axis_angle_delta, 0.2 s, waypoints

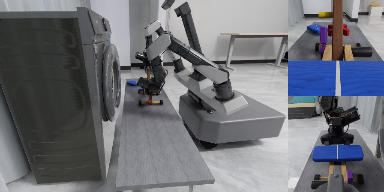R 266 -146 484, 7 89 -46, 100 -8 -1, 21. L 279 59 391, -5 -87 -50, -100 6 0, 53. Camera 451 1023 770, -12 -92 -37, -99 13 -1

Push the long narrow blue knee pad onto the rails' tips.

right position: 0.0 0.0 0.0; rotation: 0.87 -0.49 0.11 0.1; gripper: 0.0
left position: 0.0 -0.3 0.0; rotation: -0.68 -0.60 -0.41 0.3; gripper: 1.3
